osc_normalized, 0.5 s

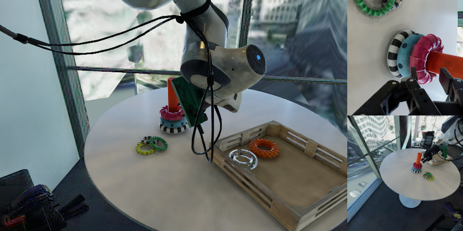R 665 90 103, 6 75 -66, 6 66 75, 38. Camera 203 -438 458, 55 69 -48, 78 -63 0

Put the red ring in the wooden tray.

[0.000, 0.002, -0.008, 0.000, 0.000, 0.000, 0.13]
